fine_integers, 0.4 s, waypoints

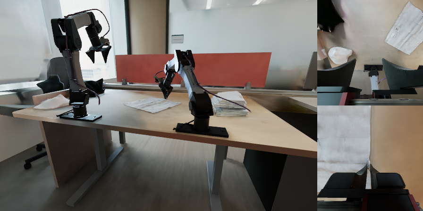R 492 -49 31, 24 41 -88, 90 -44 4, 9. L 270 355 302, 46 1 -89, 2 -100 0, 87. Camera -583 -277 274, 93 25 -27, 26 -97 0
49208,-4863,3052,-24022,-15238,-6389,869,26954,35549,30209,-30465,-346,-7470,8700

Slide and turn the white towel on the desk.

51835,-1145,2947,-22486,-18360,-8170,0,26958,35550,30224,-30462,-350,-7480,8700
